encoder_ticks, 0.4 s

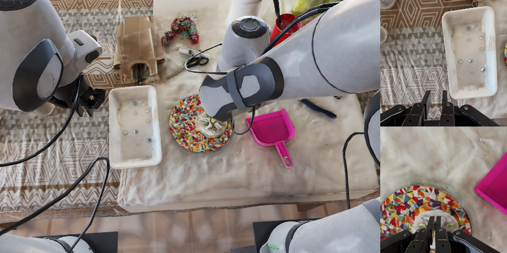R joints 15 4 6 -151 2 157 57, 408 -142 73, 2 2 -100, -63 -78 -3, 6. L joints -14 -29 1 -159 1 130 -12, 346 221 206, 0 1 -100, -5 -100 -1, 21. Camera -3 -2 863, 41 -5 -91, -6 -100 2
2222,2093,2111,327,2071,3830,2697,6,1888,1721,2060,242,2060,3524,1916,21

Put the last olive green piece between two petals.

2228,2136,2106,351,2038,3832,2706,0,1888,1721,2060,242,2060,3524,1916,21
